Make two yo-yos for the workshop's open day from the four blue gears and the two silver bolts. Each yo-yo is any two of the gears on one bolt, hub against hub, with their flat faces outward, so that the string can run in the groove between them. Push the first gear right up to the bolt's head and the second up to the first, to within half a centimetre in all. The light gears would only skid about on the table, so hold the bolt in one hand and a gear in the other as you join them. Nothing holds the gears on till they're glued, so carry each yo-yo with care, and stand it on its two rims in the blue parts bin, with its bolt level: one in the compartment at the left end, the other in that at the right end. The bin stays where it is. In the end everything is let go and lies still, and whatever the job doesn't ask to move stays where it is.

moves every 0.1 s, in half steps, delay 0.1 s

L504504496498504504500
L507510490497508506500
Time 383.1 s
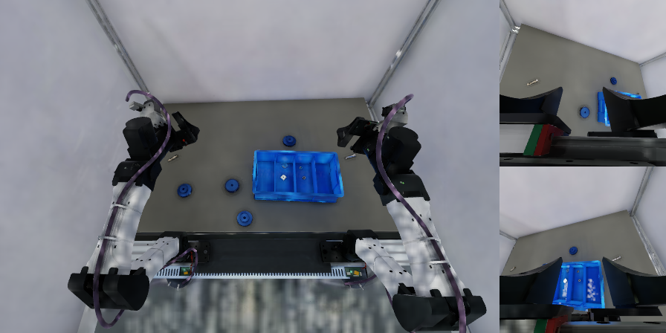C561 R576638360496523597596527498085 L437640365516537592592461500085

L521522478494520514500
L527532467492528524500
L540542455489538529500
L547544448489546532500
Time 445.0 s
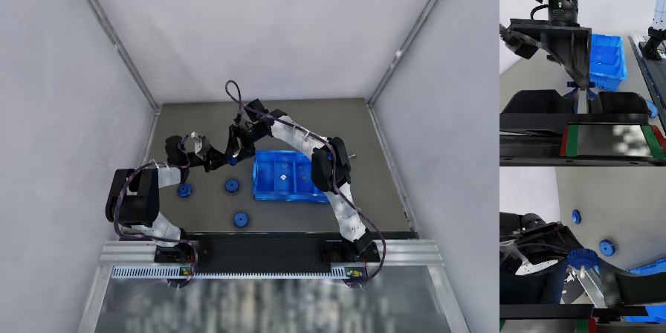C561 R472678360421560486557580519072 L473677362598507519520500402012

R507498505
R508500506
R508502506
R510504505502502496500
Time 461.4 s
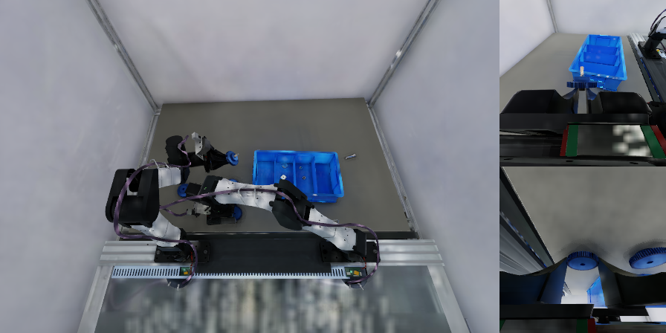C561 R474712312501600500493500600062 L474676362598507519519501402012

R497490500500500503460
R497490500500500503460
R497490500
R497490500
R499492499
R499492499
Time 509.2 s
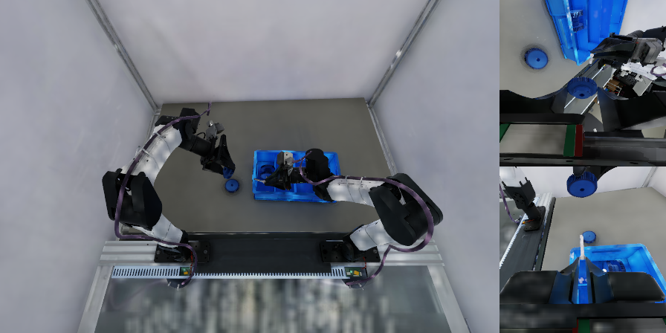C561 R505683335402517507508505600012 L474669343576565494564424488062

R471470519514508515490 L531502496499500484490
R474470519512508513490 L530504494501502486490
R477470519512508513490 L530504494501502486490
R479470522512510513490 L527502494501502486490
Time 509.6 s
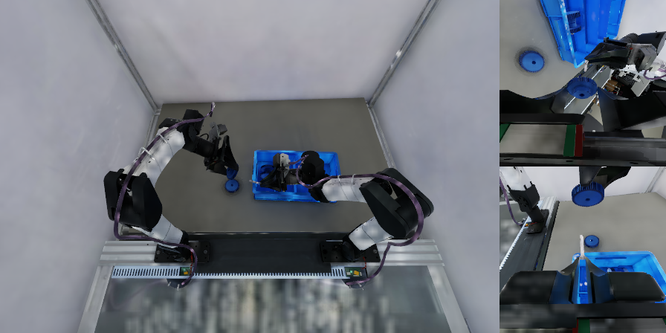C561 R501683334401514504505505600012 L477670343577564494563423488062

R484470523511510512490 L526504495499502487490
R488470525512512510490 L526502495500502489490
R492470527511512509490 L520502495500502489490
R493470528511512509490 L516502494500502489490
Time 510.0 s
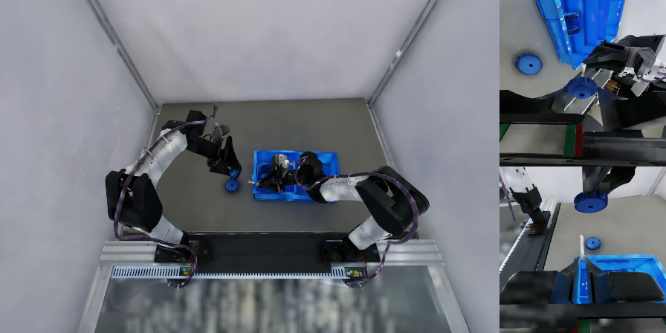C561 R499683333401512503504505600012 L480671343577563494563423488062

R495472527510512507490 L512500495500502489490
R495474527510512507490 L509498495500502489490
R495476524511510506490 L509496495500502489490
R495480518508508506490 L507496493500502489490
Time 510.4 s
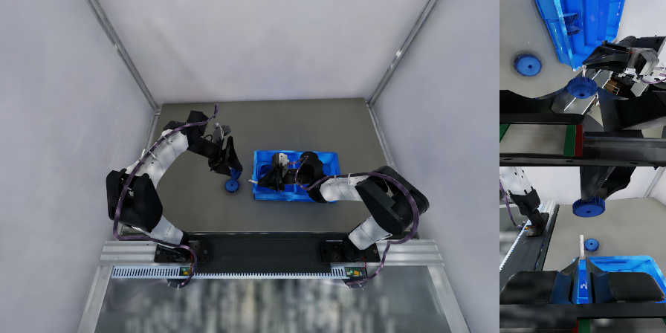C561 R499681334401511505506503600012 L480672343577563495562423488062

R497486511506504503490 L507496493499502490490
R498492504 L506496497500502492490
L504496499
hold
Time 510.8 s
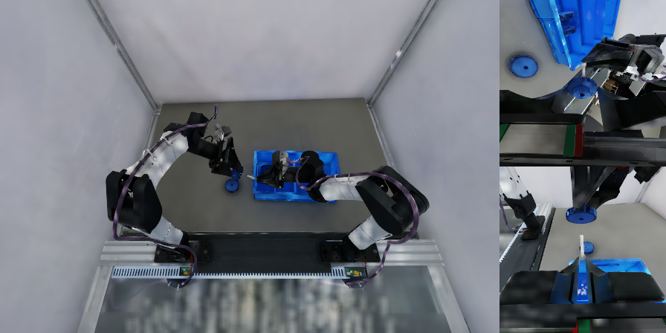C561 R498679337401509509509500600012 L482671342580560494559420488062

hold
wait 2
L506506500
L513510499
L520514498
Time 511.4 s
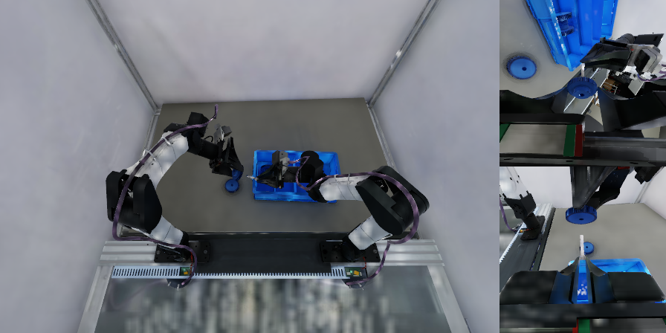C561 R498679337401509509509500600012 L482671342581559494558419488062

L523516498
L523514501
L515510505
L513510505
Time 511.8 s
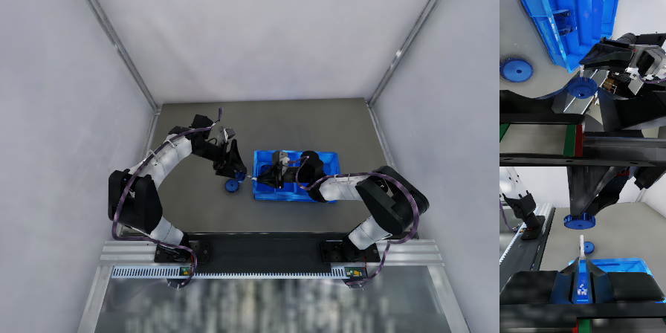C561 R498679337401509509509501600012 L485673341581558493557419488062

L513512505
L510512505
L511512503
L510512505
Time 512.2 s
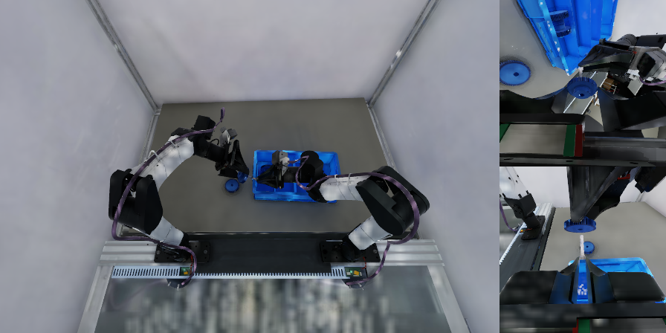C561 R498679336401509509509501600012 L487674341581558493557418488062

L507512505
L504510504500498506490
L500508506503498506490
L500510506501498507490
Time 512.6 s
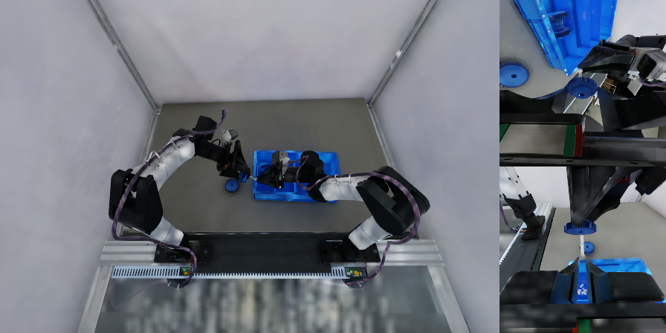C561 R498679336401509509509501600012 L488674341582557493556418488062

L500510506503498506490
L500510506503498506490
L498510504503498506490
L498508504500498506490
L497508503
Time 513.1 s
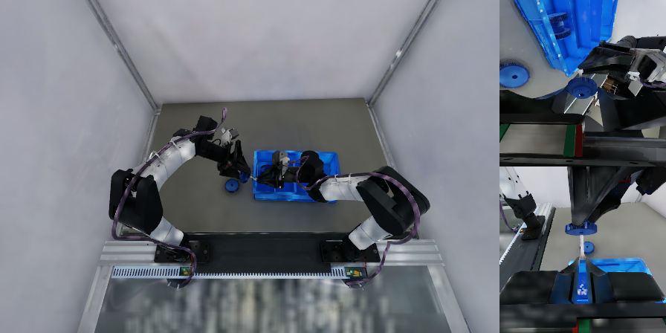C561 R498679336401509509509501600012 L488675341581558494557419488062

L499504501
hold
hold
hold
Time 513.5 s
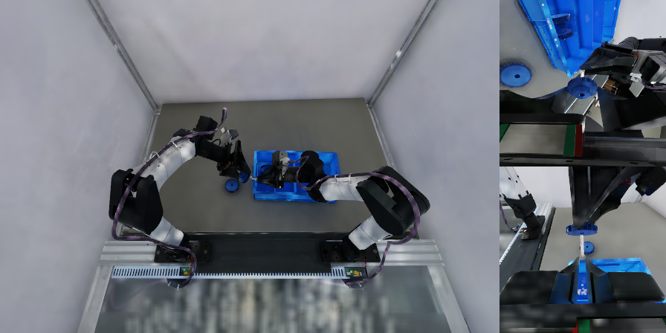C561 R498679337401509509509501600012 L488675341580559494558420488062

hold
L503502500
L506504497
L509506497
L509510497
L506510500
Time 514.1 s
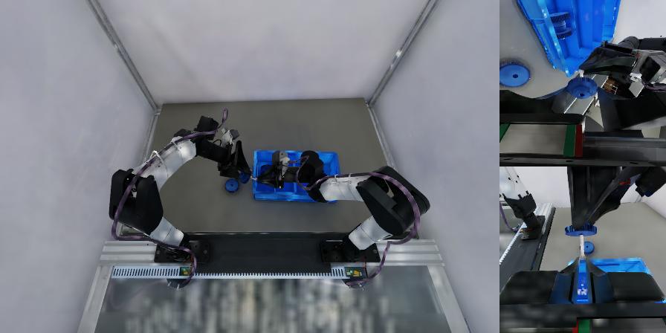C561 R498679337401509509509501600012 L489675341580559494558420488062

L503510503
L501508501
L501508501
L501508501
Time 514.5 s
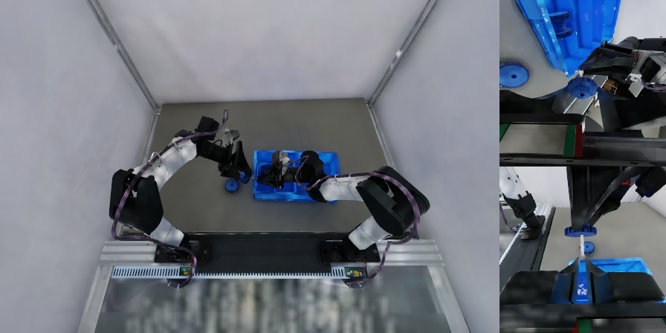C561 R498679336401509508509501600012 L489676341580559494558420489062

L501508501
L501506501
L501504501
L501504501
L501504501
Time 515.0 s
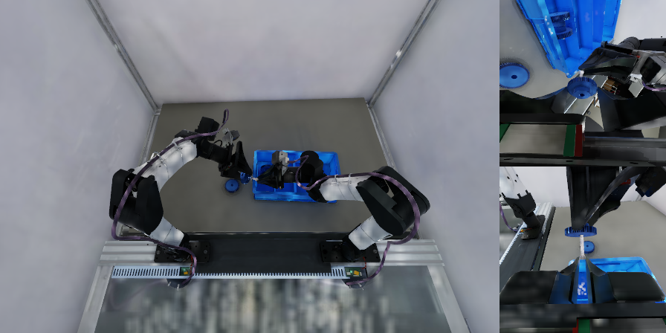C561 R498680336401510509509502600012 L489676341580559494558420489062

R500496500
R500496500
R500494500
R500496500
R500496500
R500496500
R500496500 L500502503
R500496500 L498502504
R499496501 L498502504531522498490
R499494501 L498502504560542497490
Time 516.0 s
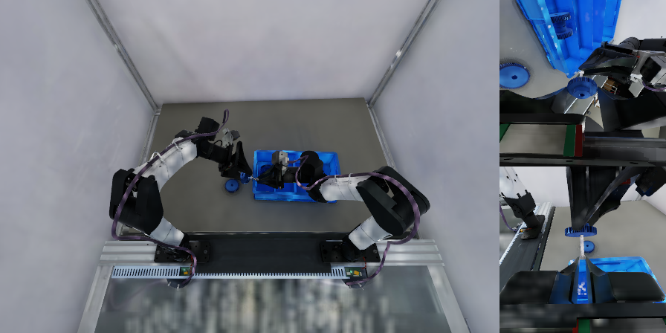C561 R498680336401510509509502600012 L489676341580559494558420488062

R499494501 L498500504528520498490
L500496503483488502490
L491494505437454506490
R501506501 L490494504413436509490
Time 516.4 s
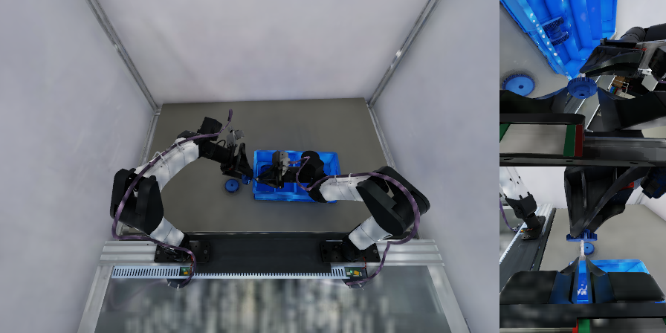C561 R498678336401508508508499600012 L491677341581559493556421476062

R501508501 L490494501457468504490
R501510501494502497490 L487492501510506499490
R501510501494502497490 L489492502528518498490
R501510501 L489492502524516500490
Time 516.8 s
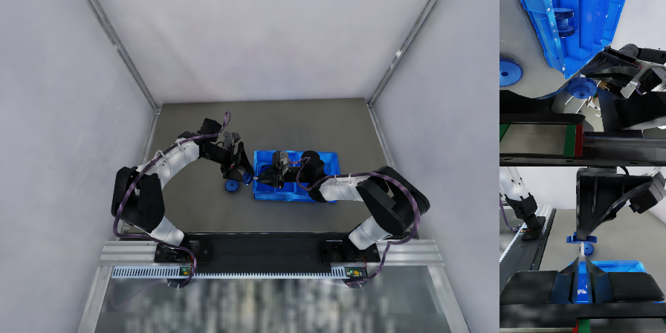C561 R498678336401507508508499600012 L491678340581559493559419498062

R501508501 L486492505515508502490
R501506501 L486490505510502502490
R501506501 L486490505507500502490
R501504501 L486490505
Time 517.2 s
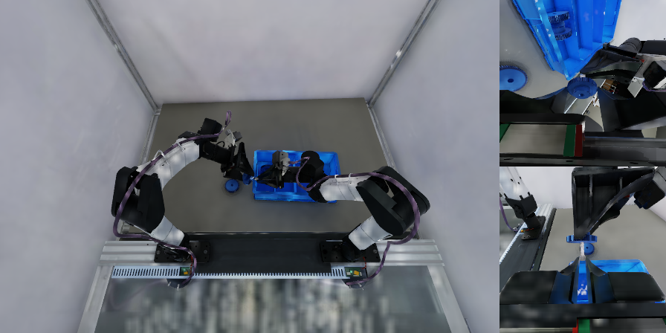C561 R498679336401508508508500600012 L491678341581558493557419489062

R501504501 L489490502
L490490501
L490490501
L491490503
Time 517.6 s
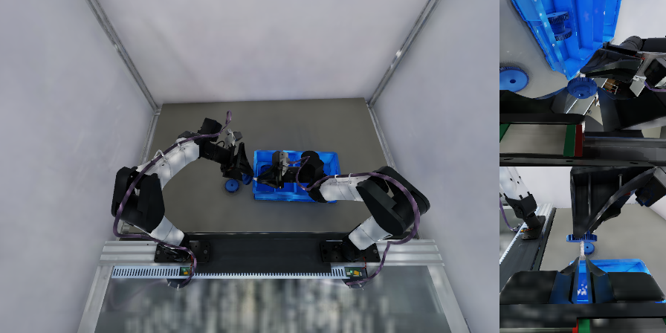C561 R498679336401508508508500600012 L491678341581559493557419487062

L493492501
L499494501
L503496500
L503496500
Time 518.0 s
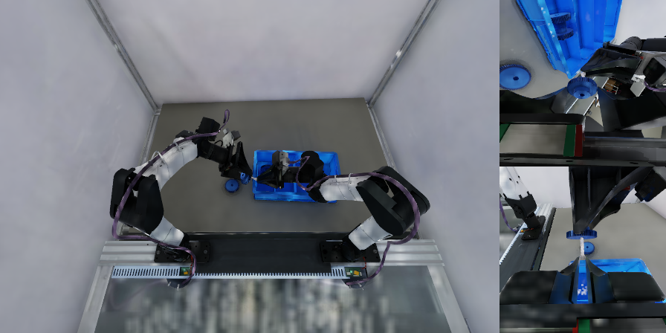C561 R498679336401509508508501600012 L489677341580560494559420487062

L503498500
L503498500
L503496500
L503498500
L503498500
L503498500
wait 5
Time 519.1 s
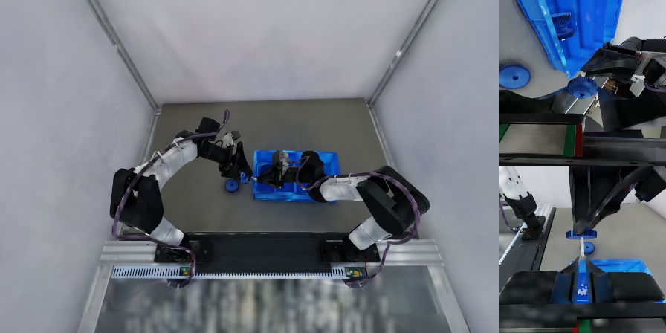C561 R498679336401509508508501600012 L489677341580560494559420488062

L508502500
L516506499
L524516500
L530522500
L528524498
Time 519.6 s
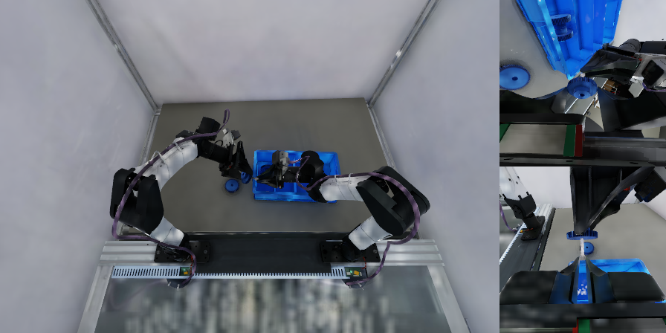C561 R498679337401508509509500600012 L490677342580559495559420489062

R500504497 L530528497
R502506496 L527528500
R500506494 L528530498
R502506496 L527530497
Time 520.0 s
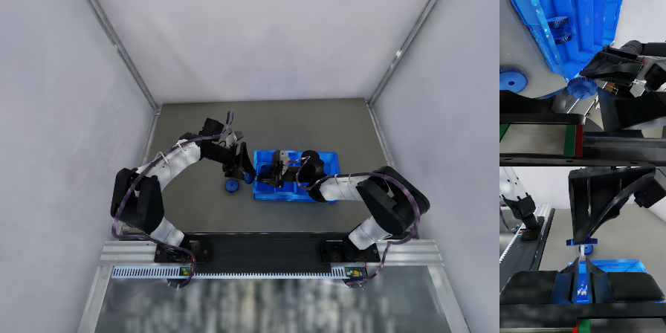C561 R498678337401508509509500600012 L493678342580560496559420488062

R500506494 L528530495
R500506494 L527532497
R500506494 L526530495
R500506494 L521528497
